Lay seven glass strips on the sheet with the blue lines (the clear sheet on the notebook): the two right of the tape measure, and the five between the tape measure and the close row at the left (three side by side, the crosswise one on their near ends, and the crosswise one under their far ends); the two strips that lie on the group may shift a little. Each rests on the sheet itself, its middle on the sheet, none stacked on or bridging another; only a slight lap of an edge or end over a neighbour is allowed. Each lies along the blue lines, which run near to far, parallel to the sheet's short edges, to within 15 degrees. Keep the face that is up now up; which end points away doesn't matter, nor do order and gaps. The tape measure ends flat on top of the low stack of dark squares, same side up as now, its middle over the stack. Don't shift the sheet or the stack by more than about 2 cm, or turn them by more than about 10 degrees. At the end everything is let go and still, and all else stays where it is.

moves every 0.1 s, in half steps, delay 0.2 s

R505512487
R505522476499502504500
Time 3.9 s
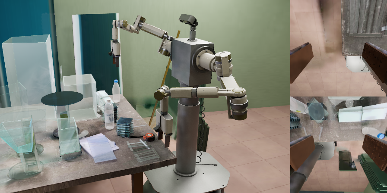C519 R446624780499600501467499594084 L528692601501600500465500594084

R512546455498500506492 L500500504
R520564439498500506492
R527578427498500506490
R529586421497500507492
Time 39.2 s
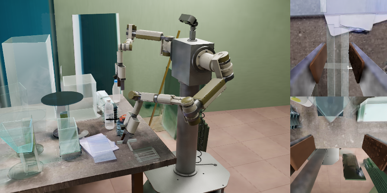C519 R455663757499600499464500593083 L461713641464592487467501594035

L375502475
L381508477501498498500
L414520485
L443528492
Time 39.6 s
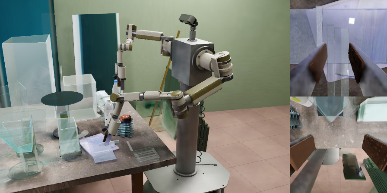C519 R455663757499600499464500593083 L434714635466593486466501594035

L475526499
L495520502
L501512503
hold
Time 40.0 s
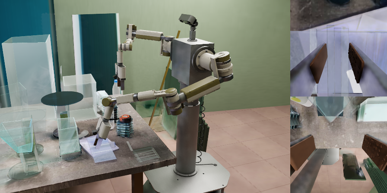C519 R455663757499600499464500593083 L427718634466593486465501594035

hold
hold
L500498500500500500514
L500498500500500500512
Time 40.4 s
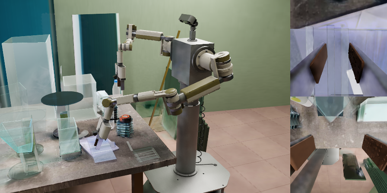C519 R455663757499600499464500593083 L427719634466593487465501594035

L506480502
L513464505
L539462517500488500500
L562468523501476498500
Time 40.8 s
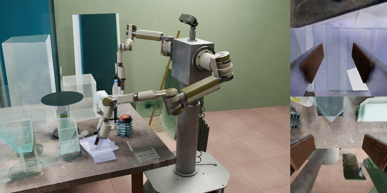C519 R455663757499600499464500593083 L429715635466593487465501594048

L566478523503450499494
L566486518503424499494
L564490522501418498494
L565492526501418498495
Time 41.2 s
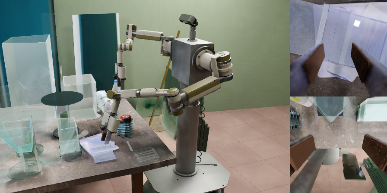C519 R455663757499600499464500593083 L443711638475594476431500573043

L568494530503416499494
L568494530504416500495
L568496530504418500494
L569496528503418499495
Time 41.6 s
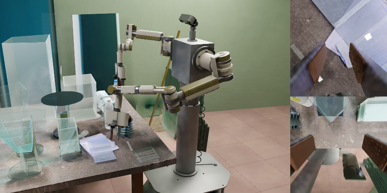C519 R455663757499600499464500593083 L458709644494594468401500517037

L575500534503440499500
L584504538502464501500
L552518521502484501500
L514528503
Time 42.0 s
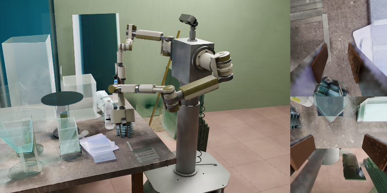C519 R455663757499600499464500593083 L474709652509595470404500471033

L501518498
L500504500
hold
hold
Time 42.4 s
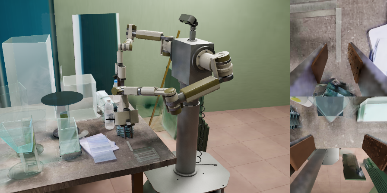C519 R455663757499600499464500593083 L476713652509595471405500469033

hold
L500524500
L499546502
L501544503
L501534503
L500520500500502500488
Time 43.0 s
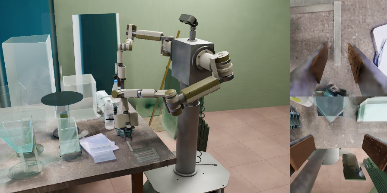C519 R455663757499600499464500593083 L475719652509595471405500469033

L500510500500502500488
L500504500500500500480
L500502500500500500484
L500500500500500500495
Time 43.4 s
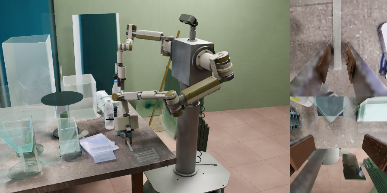C519 R455663757499600499464500593083 L475722652509595471405500470012

L500500500500500500495
L500500500500500500495
hold
hold
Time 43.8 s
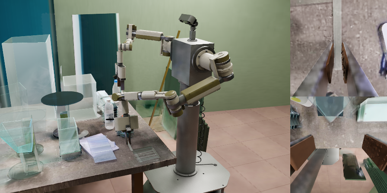C519 R455663757499600499464500593083 L475722652509595471405500470012

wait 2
L496482499
L492464499
L467460496500508500490
L446464495500516500490
L442474495499544502490
L444484496499572502490
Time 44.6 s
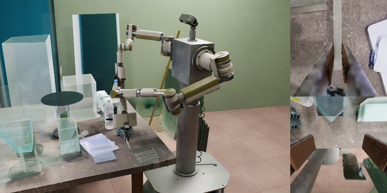C519 R455663757499600499464500593083 L469715651508595470403501476012

L446492497500580500490
L444494496500580500490
L446496497500580500490
L446496497499578502490
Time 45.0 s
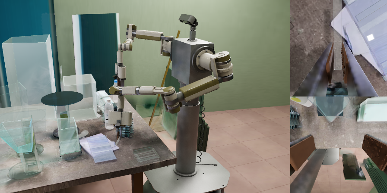C519 R455663757499600499464500593083 L457713651490595472406501534012

L446498497499578502490
L448500498500580500490
L448504496500568500490
L448506496500554500490
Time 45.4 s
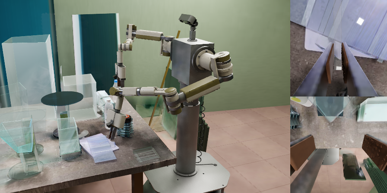C519 R455663757499600499464500593083 L445713652475595483444500583011

L455520496500528500490
L463532497
L480528501
L497520503
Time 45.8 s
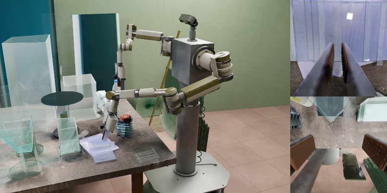C519 R455663757499600499464500593083 L435716649471595489465500594011

L501510503
hold
hold
hold
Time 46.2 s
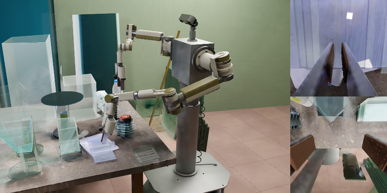C519 R455663757499600499464500593083 L435719650471595489465500594011

L500498500500500500514
L500498500500500500512
L509482499
L517466496
L548450486
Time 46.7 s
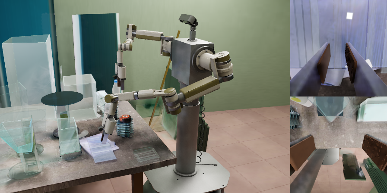C519 R455663757499600499464500593083 L435718651471595489465500594024

L579440478
L600436473501500498507
L610436468501500496507
L613440467501500496516
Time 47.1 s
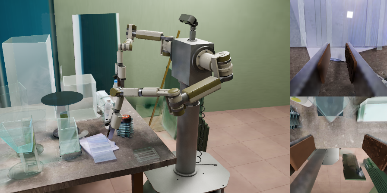C519 R455663757499600499464500593083 L450706648472595489465500594028

L613442467502500494513
L616442469503500493517
L616442469503498493513
L616444469502498494517
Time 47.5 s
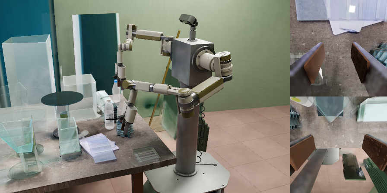C519 R455663757499600499464500593083 L475694642477597491466500594052

L616444470502500494513
L607448471502500494515
L597454474502498494511
L567468480501498496508
